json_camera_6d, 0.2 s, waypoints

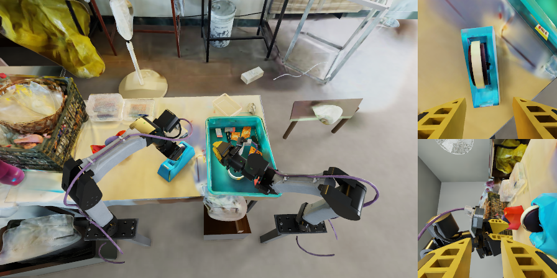R 29 31 867, -77 -55 33, 0 51 86, 27. L -153 48 923, 20 33 92, 74 57 -36, 46. Camera 987, 2 -50 -87
{"right": {"position": [0.029, 0.031, 0.867], "rotation": [0.643, -0.660, 0.390, 0.002, 0.510, 0.860], "gripper": 0.027}, "left": {"position": [-0.153, 0.048, 0.923], "rotation": [0.645, -0.753, 0.133, 0.739, 0.570, -0.360], "gripper": 0.046}}

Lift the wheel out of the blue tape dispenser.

{"right": {"position": [0.029, 0.031, 0.867], "rotation": [0.646, -0.655, 0.391, 0.000, 0.512, 0.859], "gripper": 0.028}, "left": {"position": [-0.150, 0.032, 0.941], "rotation": [0.593, -0.799, 0.103, 0.784, 0.544, -0.298], "gripper": 0.047}}
